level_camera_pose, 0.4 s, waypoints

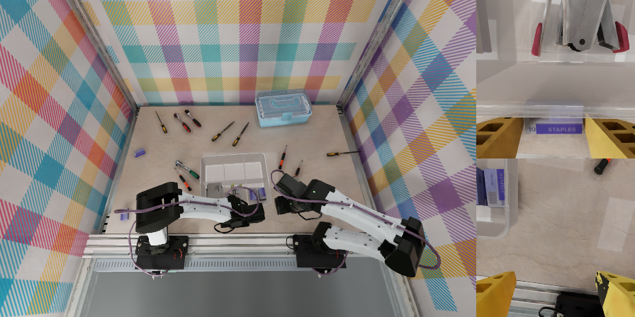R 195 839 290, -4 97 25, 99 0 16, 73. L -20 930 259, -2 97 23, 99 0 10, 55. Camera 950, 0 86 51, 100 1 0
R549710322496597525599500516073 L495732315498597523599500510055

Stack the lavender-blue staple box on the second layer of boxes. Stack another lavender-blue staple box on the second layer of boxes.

R549710322496597525599500516074 L494733315497598521599501510069
